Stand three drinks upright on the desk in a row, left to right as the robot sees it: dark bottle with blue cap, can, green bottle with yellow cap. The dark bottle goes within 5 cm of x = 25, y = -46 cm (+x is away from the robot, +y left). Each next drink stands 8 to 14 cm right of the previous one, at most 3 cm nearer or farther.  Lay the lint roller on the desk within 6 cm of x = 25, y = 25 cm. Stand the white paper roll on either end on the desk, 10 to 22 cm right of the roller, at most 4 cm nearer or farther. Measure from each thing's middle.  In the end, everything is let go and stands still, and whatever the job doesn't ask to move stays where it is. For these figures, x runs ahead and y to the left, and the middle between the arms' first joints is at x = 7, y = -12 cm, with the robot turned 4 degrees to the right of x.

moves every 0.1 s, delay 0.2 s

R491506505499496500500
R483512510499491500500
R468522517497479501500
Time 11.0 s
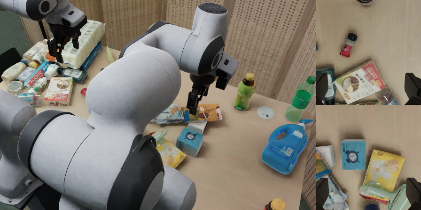C548 R532681415500600499454499411085e476597311 L418682475500600501456501410085e365597369

R457531524495469502500
R449538528493458503500
R446542531492450505500
R447542531491444507500
R450541531490442508500
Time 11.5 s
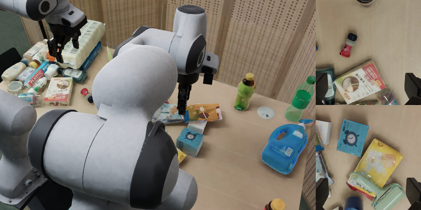C548 R517690422501600494493494400085e482594316 L418682475500600501456501410085e365597369

R452538531490441510500
R453535533490441511500
R452536534490441512500
R451537535490442513500
R449542536490443515500
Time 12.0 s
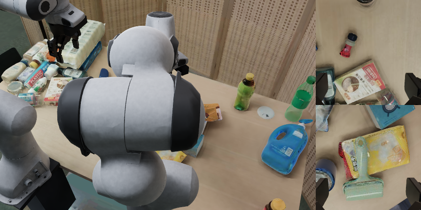C548 R498703431501599484565487425085e490590333 L418682475500600501456501410085e365597369

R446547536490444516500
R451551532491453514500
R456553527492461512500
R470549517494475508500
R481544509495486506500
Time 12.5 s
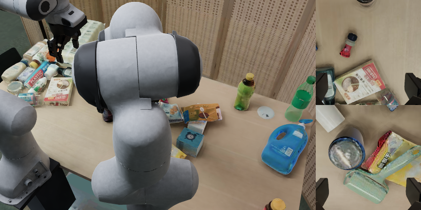C548 R480718440500597474598495483085e491590356 L418682475500600501456501410085e365597369

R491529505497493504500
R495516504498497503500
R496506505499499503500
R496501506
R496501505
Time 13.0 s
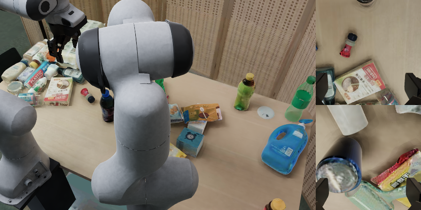C548 R477729441501595470600498495085e489592368 L418682475500600501456501410085e365597369

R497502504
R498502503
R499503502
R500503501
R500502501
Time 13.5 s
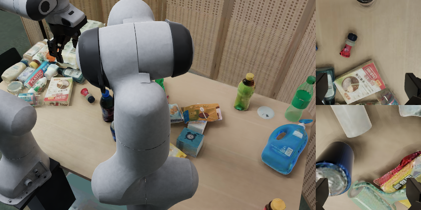C548 R476728442499596471600500495085e489592369 L418682475500600501456501410085e365597369

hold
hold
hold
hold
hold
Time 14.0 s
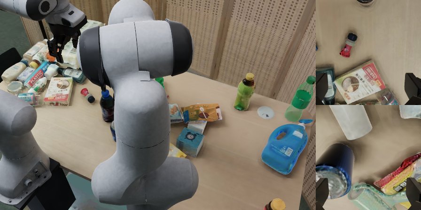C548 R476729443498595470600500495085e489593369 L418682475500600501456501410085e365597369

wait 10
R492499497503509499500
R483499495505518498500
R474499492508529497500
R468499489511536497500
R469499487509527497500
R473498486506516498500
R483499490504508498500
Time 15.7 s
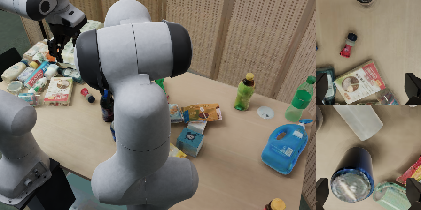C548 R468729442492597476595500469085e489592367 L418682475500600501456501410085e365597369

R492500495504504499500
R498501498503503499500
R501502498503502499500
R501502498503502499500
R501502499503502499500
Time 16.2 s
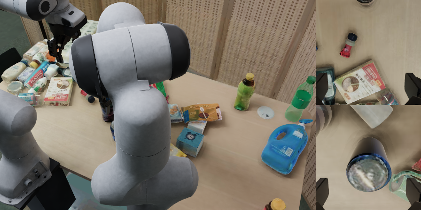C548 R462728439492597479592499460085e488591363 L418682475500600501456501410085e365597369

R500502498
hold
hold
hold
hold
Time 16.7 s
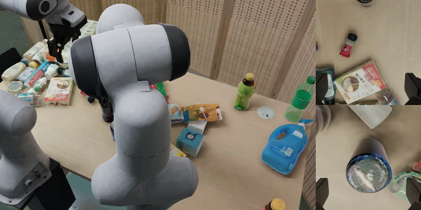C548 R462729439492598482591500459085e488591362 L418682475500600501456501410085e365597369

R502500501
hold
hold
hold
hold
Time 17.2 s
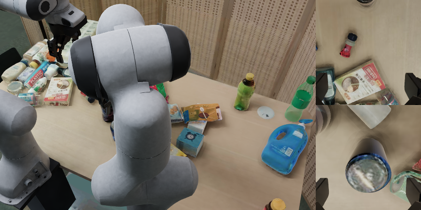C548 R462728439492598482591500458085e488591362 L418682475500600501456501410085e365597369

R499510499
R499519497
R499528496
R498534495
R497534496
R496532497
R496526498
R496521499
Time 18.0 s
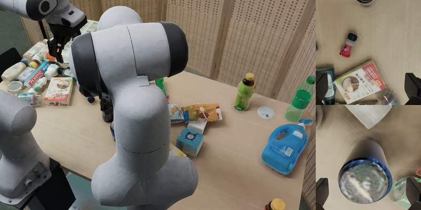C548 R462736437493598483591499459085e487592366 L418682475500600501456501410085e365597369

R496514501
R496508501
R496505502
R496504502
R496504502499499501460
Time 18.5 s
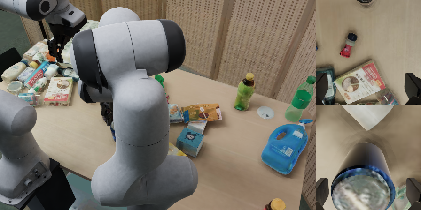C548 R462742436493598482591499458085e486593371 L418682475500600501456501410085e365597369

R496504502499499501460
R496504502499499501460
R496503503500500501460
R497502503500500501460
R499501502500500501460
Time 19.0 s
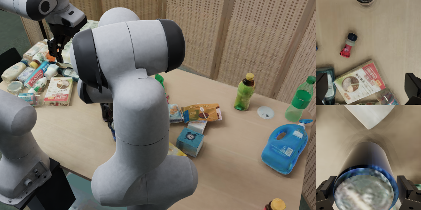C548 R461742436493598482591499459061e486594371 L418682475500600501456501410085e365597369

R499501502500500501460
R499501502500500501460
hold
hold
hold
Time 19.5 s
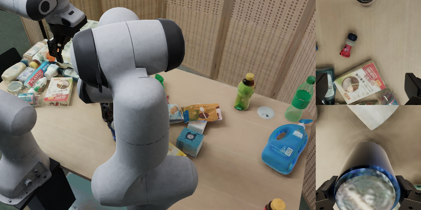C548 R461742436492598482591500459061e486594372 L418682475500600501456501410085e365597369

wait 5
R501491500
R501482500
R501465500
R501449498499501500490
R508429494499503500490
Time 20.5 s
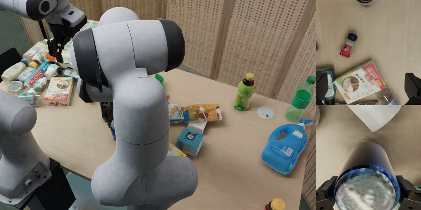C548 R461742437492598482591500459061e486593369 L418682475500600501456501410085e365597369

R516415490500505500490
R536413482500507499490
R553418475501509499490
R571437467500511498490
R584456461500511498490
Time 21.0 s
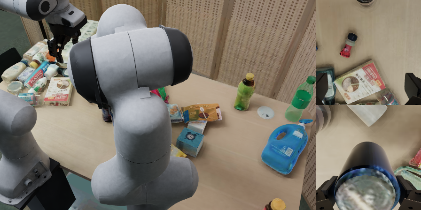C548 R466719438490598482589501455061e489590354 L418682475500600501456501410085e365597369

R590475454500510497490
R591486451499510498490
R586491446499511498490
R582492444499511498490
R576492439499511498490
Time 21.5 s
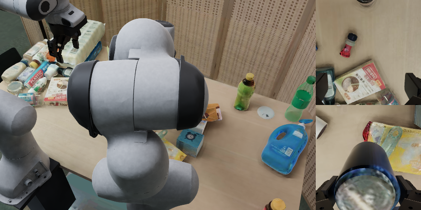C548 R499710429487598485581501442061e492589335 L418682475500600501456501410085e365597369

R572492435499511499490
R566492430500511499490
R561492427500511499490
R556495423500510499490
R552497422499509500490
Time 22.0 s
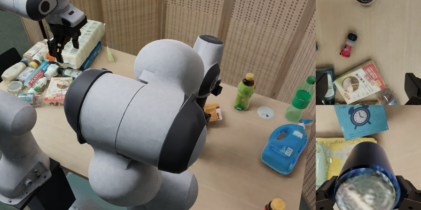C548 R530709410486598487571501429061e490591325 L418682475500600501456501410085e365597369

R547511424499508500490
R544523428499508500490
R531542443499507500490
R522557459500505500490
R509563476499503500490
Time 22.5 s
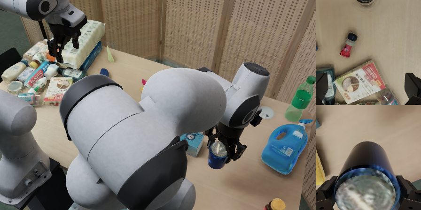C548 R551714384484598489560501420060e488592321 L418682475500600501456501410085e365597369

R501563486497501500490
R498552492496499500490
R496542496497499500490
R496529499
R495519501
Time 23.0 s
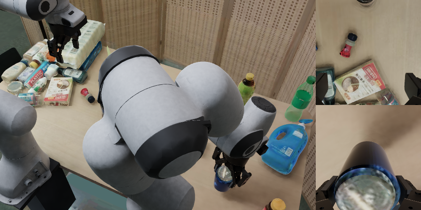C548 R555735378484598489557500418060e498589333 L418682475500600501456501410085e365597369

R494512502
R494508503
R494507503
R493507503
R493507502
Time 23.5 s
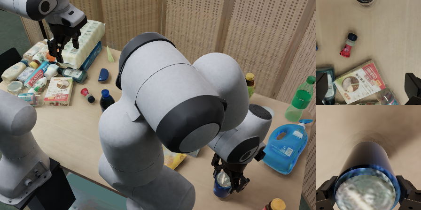C548 R555741377485598488557499418060e504589341 L418682475500600501456501410085e365597369

R493507502
R493505502
R493502502
R493501503
R493501502
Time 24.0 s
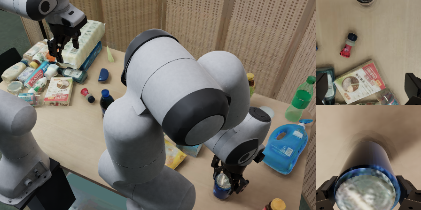C548 R555743377485598488557499418061e506589344 L418682475500600501456501410085e365597369

R493501502
R493501502
R493501502
R493501502
R496501501501499501525
R498500500501499501525
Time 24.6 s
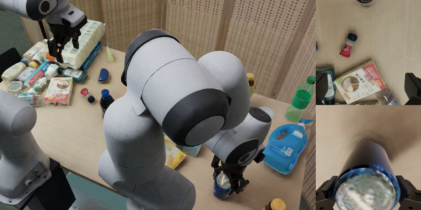C548 R556743377485598488557499418060e506589344 L418682475500600501456501410085e365597369

R500500500501499501525
R499500500500499501519
R498500500500500501510
R497500501
R496500501
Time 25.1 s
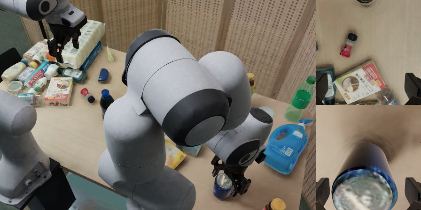C548 R556743377484598489558500418085e506589344 L418682475500600501456501410085e365597369

R496500501
R496500500
R496500500
R497500500
R497500500
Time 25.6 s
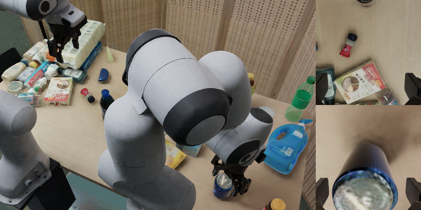C548 R556743378484598489558500418085e506590344 L418682475500600501456501410085e365597369

R497500499
R497500499
R497500499
R497500499
R498500499
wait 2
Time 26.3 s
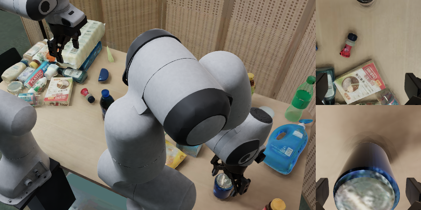C548 R556743378484598489558500418085e506589343 L418682475500600501456501410085e365597369

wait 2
R501487501
R502475502
R498458510
R495444517
R479440531500500498500
R465442541
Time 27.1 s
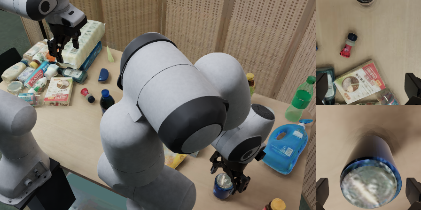C548 R554736379480597488558502419085e502589337 L418682475500600501456501410085e365597369

R451452549498500498500
R441462555498501499500
R436472557497501501491
R436477557497502501491
R438479557496502501485
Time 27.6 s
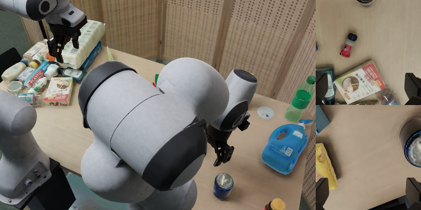C548 R538720396479597487559502419083e493590325 L418682475500600501456501410085e365597369

R440479558495502502491
R441480559495502502485
R441482561494502502491
R442484562494502502493
R441485563493501502500
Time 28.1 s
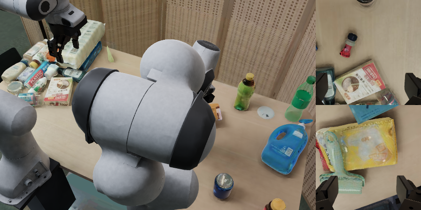C548 R508711419474595485559504419058e495590330 L418682475500600501456501410085e365597369

R441486564493501502500
R441486566493502502500
R441486567494502502500
R440487568494502501500
R440489567495502501500
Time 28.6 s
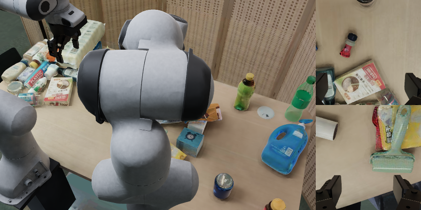C548 R483704440469593481559503419058e494589346 L418682475500600501456501410085e365597369

R439491566495502501500
R444500558495502501500
R449507551496502500500
R464518535496502500500
R476525521497502499500
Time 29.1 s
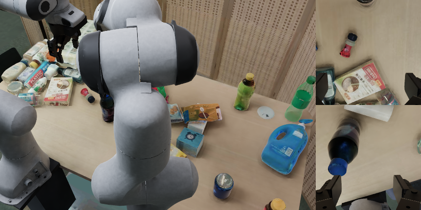C548 R459701460467592478559502420058e490591364 L418682475500600501456501410085e365597369

R490520514498503499500
R498512512500503499500
R501504513502503499500
R502499513502503498500
R502499513503503498500
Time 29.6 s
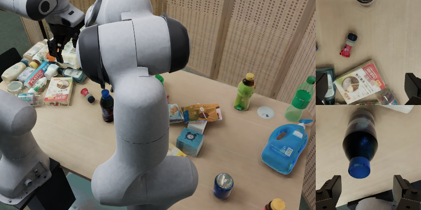C548 R452708462466590473560499420058e488594373 L418682475500600501456501410085e365597369

R502499512502503498500
R503500509502503498500
R503502506
R503502504
R503503501
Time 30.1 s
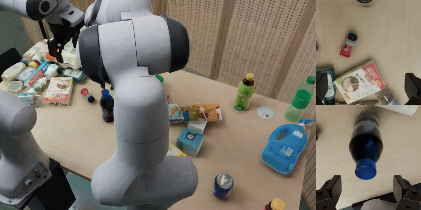C548 R452707465466591476558500418058e488594373 L418682475500600501456501410085e365597369

R502502500
R502501500
hold
hold
hold
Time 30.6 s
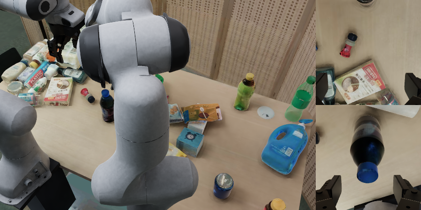C548 R453707465467591477557500418058e488594374 L418682475500600501456501410085e365597369

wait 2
R496507496
R491514493
R488521491
R486526488
R487526488
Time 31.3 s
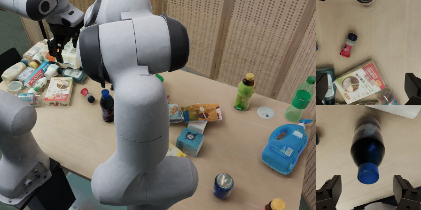C548 R452709465467592477558500418058e488595375 L418682475500600501456501410085e365597369

R488524489
R490518491
R492513492
R493508494
R494504495
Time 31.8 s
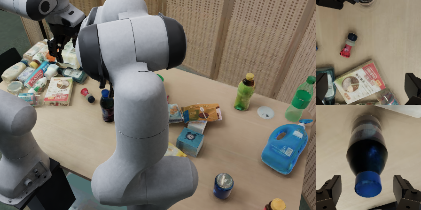C548 R449718462469592476559498419058e487596377 L418682475500600501456501410085e365597369

R495502495500501503500
R495501495500501503500
R495501495500501503460
R496501496500501502460
R498500497501500501460
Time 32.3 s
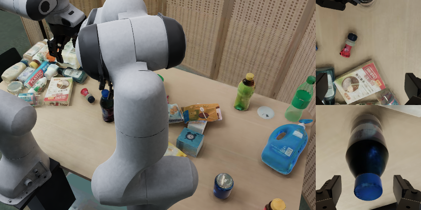C548 R448719462468592476558499419055e487596378 L418682475500600501456501410085e365597369

R500499498501500501460
R502498499501499501463
R502498499500500501468
R502498499500500500469
R501498499500500500469
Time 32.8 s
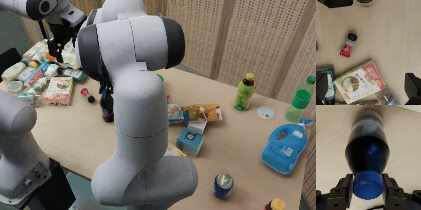C548 R447719461466591476558500418031e486596378 L418682475500600501456501410085e365597369

R501498499
R501498500
R501498500
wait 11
R500490499
R500481499
R500465499
R500452499
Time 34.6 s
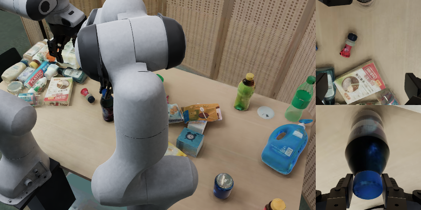C548 R447718461466591477558501418031e487595375 L418682475500600501456501410085e365597369

R506437495
R513427492
R530428479
R544433467
R558452453499501497490
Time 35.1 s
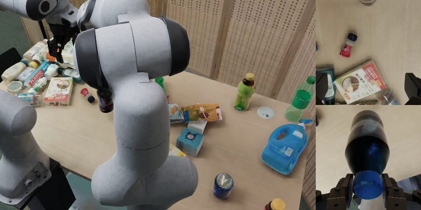C548 R448697459465591477559502419031e489592364 L418682475500600501456501410085e365597369

R566470443499501497490
R570488435
R570498432
R570502431
R569502432
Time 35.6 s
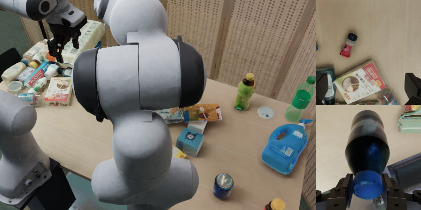C548 R471683441466591476557500418031e493589342 L418682475500600501456501410085e365597369

R568501433
R567499434
R566499434
R566499435
R566501435
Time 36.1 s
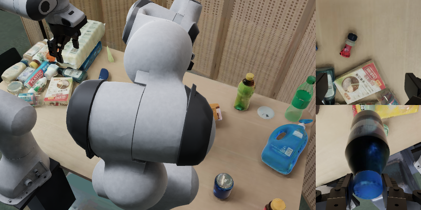C548 R497684418466591475557499418031e493592322 L418682475500600501456501410085e365597369

R566504436
R563516439
R559528442
R546546454
R534559467
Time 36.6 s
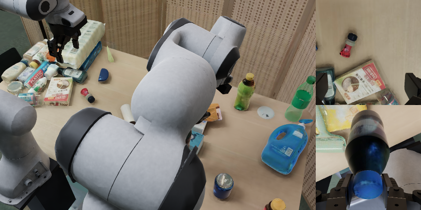C548 R522687394466591477557501418031e490596309 L418682475500600501456501410085e365597369

R521563483
R513562492
R509552498
R510543499498498498490
R510530500498498498490
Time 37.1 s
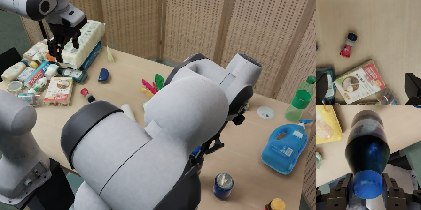C548 R528707386465591478557502418031e491595310 L418682475500600501456501410085e365597369

R511521500
R511515500
R510513501
R509512501
R509512501
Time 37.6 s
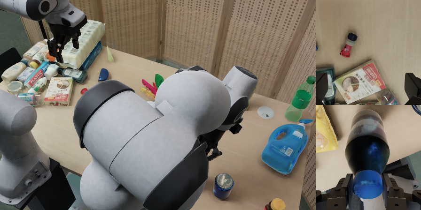C548 R529715386465591477557501418031e493593317 L418682475500600501456501410085e365597369

R508512500
R508512500
R508510501
R508508501
R508506501
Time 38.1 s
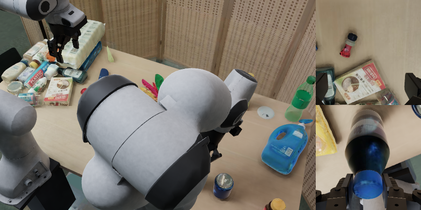C548 R529718386465591477557501418031e494592319 L418682475500600501456501410085e365597369

R507505501
R507505501
R507504501
R505503500
R504501500
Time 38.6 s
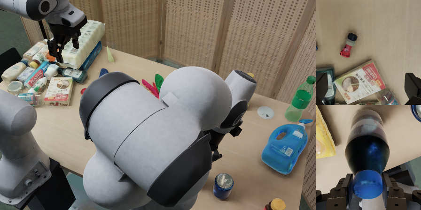C548 R530719386466591477558500418031e495592320 L418682475500600501456501410085e365597369

R503500500
R503500500
R502500500
hold
hold
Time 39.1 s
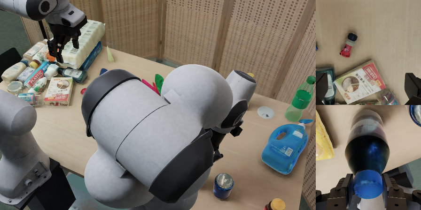C548 R531719386467591476558500419031e495592321 L418682475500600501456501410085e365597369

hold
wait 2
R500500500500500500527
R500500500500500500527
R500500500500500500527
R499500500500500500521
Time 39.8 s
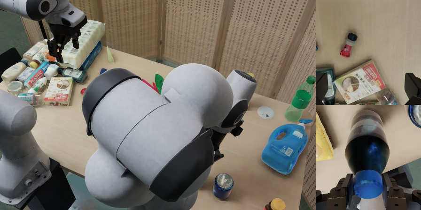C548 R531719386467591476558500419038e495591321 L418682475500600501456501410085e365597369

R499500499500501500512
hold
hold
hold
hold
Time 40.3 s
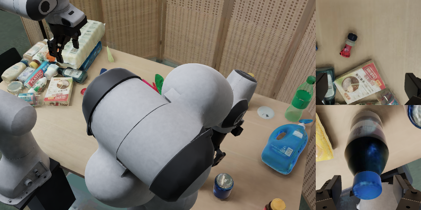C548 R531719386467591476558499419058e495591321 L418682475500600501456501410085e365597369

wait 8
R501489502
R504477504
R512461513501499500500
R519448523501499499500
R531447542502499497500
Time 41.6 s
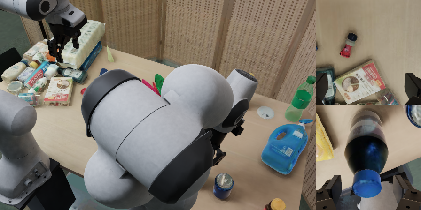C548 R532717386467591476557500418058e495592321 L418682475500600501456501410085e365597369

R538451558503499496500
R541463572503499496500
R544474580502499496500
R546485585501499495500
R550493589502499494500
